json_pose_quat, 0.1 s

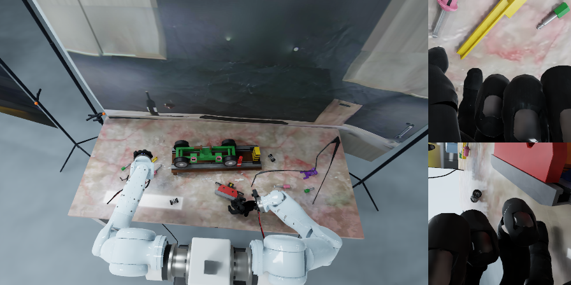R 327 -108 18, 54 45 -71, 49 -86 -17, 46, tips -41 -114 201, -14 -169 194, -6 -127 125, 12 -123 117, 18 -112 91. L 497 365 129, 15 -21 -97, 78 62 -2, 29, tips -10 128 210, 7 154 199, 4 121 123, 13 120 110, 29 119 94. Camera -91 -23 1274, 54 3 -84, 5 -100 0
{"right": {"position": [0.327, -0.108, 0.018], "rotation": [0.170, -0.903, -0.206, -0.337], "gripper": 0.046, "thumb": [-0.041, -0.114, 0.201], "index": [-0.014, -0.169, 0.194], "middle": [-0.006, -0.127, 0.125], "ring": [0.012, -0.123, 0.117], "little": [0.018, -0.112, 0.091]}, "left": {"position": [0.497, 0.365, 0.129], "rotation": [0.115, 0.429, 0.894, -0.064], "gripper": 0.029, "thumb": [-0.010, 0.128, 0.210], "index": [0.007, 0.154, 0.199], "middle": [0.004, 0.121, 0.123], "ring": [0.013, 0.120, 0.110], "little": [0.029, 0.119, 0.094]}}

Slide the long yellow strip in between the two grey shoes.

{"right": {"gripper": 0.048, "index": [-0.014, -0.168, 0.194], "middle": [-0.007, -0.127, 0.124]}, "left": {"position": [0.501, 0.381, 0.115], "rotation": [0.118, 0.410, 0.902, -0.061], "gripper": 0.031, "little": [0.028, 0.119, 0.094]}}
